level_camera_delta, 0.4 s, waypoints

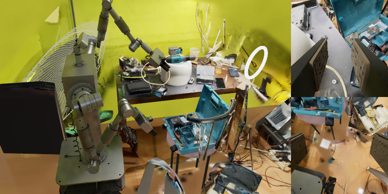R 39 1059 1203, 53 82 23, 40 0 -92, 75. L 166 951 1769, 72 67 -16, -32 12 -94, 27. Camera 1376, 0 56 83, 100 0 0

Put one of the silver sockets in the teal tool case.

R501498502500500500499 L458645561488517506501
